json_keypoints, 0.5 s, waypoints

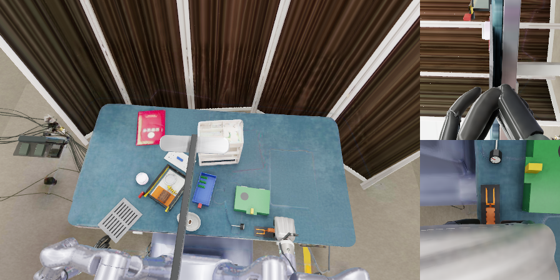R 201 -324 106, 1 30 -95, 100 -2 0, 29, tips -14 97 114, -32 118 142, -31 74 86, -43 74 67, -58 71 57. L 125 435 3, 99 -12 0, 0 -1 -100, 23, tips 19 97 115, 44 113 141, 34 77 77, 47 83 63, 62 81 51. Camera 10 -39 1320, 45 3 -89, 8 -100 1
{"right": {"points": [200.8, -359.8, 220.4, 176.7, -323.1, 106.0, 226.2, -324.3, 105.9], "thumb": [-13.5, 96.6, 113.6], "index": [-31.8, 117.9, 141.9], "middle": [-31.1, 74.0, 86.0], "ring": [-42.6, 74.3, 67.0], "little": [-58.4, 71.2, 57.2]}, "left": {"points": [5.7, 450.2, 3.0, 124.7, 435.2, -18.7, 124.8, 435.7, 24.5], "thumb": [18.9, 96.5, 114.9], "index": [44.0, 112.9, 140.5], "middle": [33.7, 76.9, 77.0], "ring": [46.7, 83.4, 62.6], "little": [61.6, 81.0, 51.5]}}

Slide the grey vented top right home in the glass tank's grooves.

{"right": {"points": [200.9, -359.5, 220.3, 174.6, -322.9, 105.9, 228.4, -324.1, 105.8], "thumb": [-13.4, 96.7, 113.3], "index": [-31.7, 117.2, 141.7]}, "left": {"points": [28.4, 445.9, 3.6, 147.5, 431.5, -20.8, 147.7, 431.7, 27.2], "thumb": [18.6, 96.9, 114.1], "index": [44.0, 112.8, 140.5]}}
